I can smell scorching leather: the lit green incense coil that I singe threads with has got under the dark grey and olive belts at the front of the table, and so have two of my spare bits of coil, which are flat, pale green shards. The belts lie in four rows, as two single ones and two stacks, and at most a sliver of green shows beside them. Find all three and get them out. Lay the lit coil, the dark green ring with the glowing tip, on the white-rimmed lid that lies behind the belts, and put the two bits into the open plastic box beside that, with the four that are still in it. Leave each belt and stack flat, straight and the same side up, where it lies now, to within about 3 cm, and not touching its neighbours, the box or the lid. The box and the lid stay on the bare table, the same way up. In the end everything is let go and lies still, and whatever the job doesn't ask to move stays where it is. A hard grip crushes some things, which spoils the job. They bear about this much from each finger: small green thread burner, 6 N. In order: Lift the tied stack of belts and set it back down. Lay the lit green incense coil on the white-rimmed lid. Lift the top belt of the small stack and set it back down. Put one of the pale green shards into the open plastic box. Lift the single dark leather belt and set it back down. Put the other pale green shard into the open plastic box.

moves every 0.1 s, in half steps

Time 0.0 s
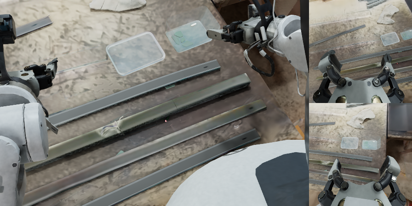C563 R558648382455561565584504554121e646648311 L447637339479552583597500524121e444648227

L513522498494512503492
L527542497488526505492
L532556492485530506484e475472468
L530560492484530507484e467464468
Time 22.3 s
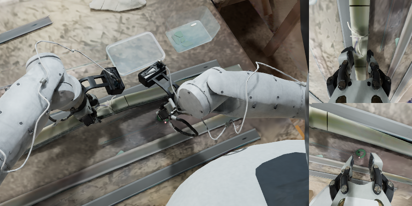C563 R529706348477594525576502565046e620648328 L480706343535592516545498411036e436628262

R500534496
R500524496
R500518496
R497516496
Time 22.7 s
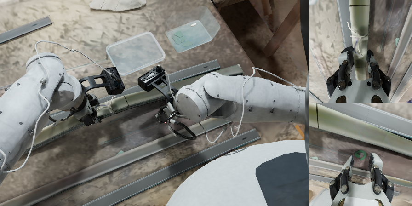C563 R529710348477594525576502565046e620650327 L480706343535592516545498411036e436628262

R497514496
R499514497
R499514497
R499514497
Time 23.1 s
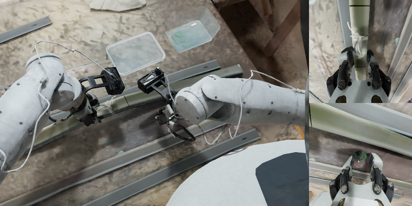C563 R529713348477594525576502565046e620651326 L480706343535592516545498411036e436628262

R497512496
R499506497
hold
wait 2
R498500499500498500495
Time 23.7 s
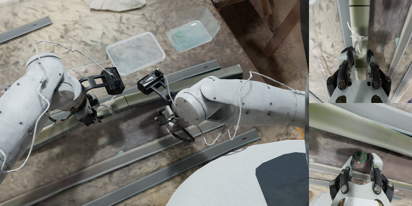C563 R529714348477594525576502565045e620651325 L480706343535592516545498411036e436628262

R498500499500500500495
R498500499500500500495
R500500500500500500495
R500500500500500500495
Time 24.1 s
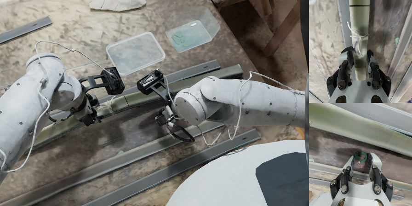C563 R529714348477594525576502565039e620651325 L480706343535592516545498411036e436628262

R500500500500500500495
R500500500500500500495
hold
hold
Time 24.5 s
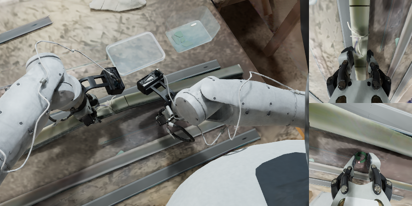C563 R529714348477594525576502565034e620651325 L480706343535592516545498411036e436628262

hold
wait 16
R500496500
R500496500
R499498502
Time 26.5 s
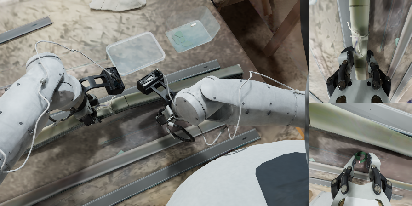C563 R529714348477594525576502565034e620651325 L480706343535592516545498411036e436628262

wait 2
R499500502500500500508
R498502503500500500508
R499502502500500500506
hold
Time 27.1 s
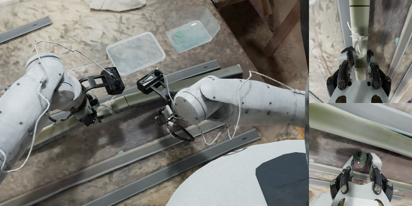C563 R529714348477594525576502565041e620651325 L480706343535592516545498411036e436628262

hold
hold
R500500500500500500495
R500500500500500500495
R500500500500500500495
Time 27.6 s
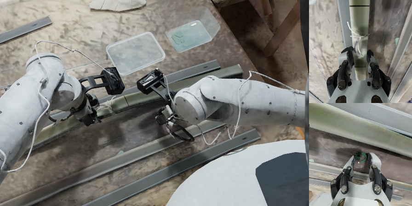C563 R529714348477594525576502565037e620651325 L480706343535592516545498411036e436628262

R500500500500500500495
R500500500500500500495
hold
hold
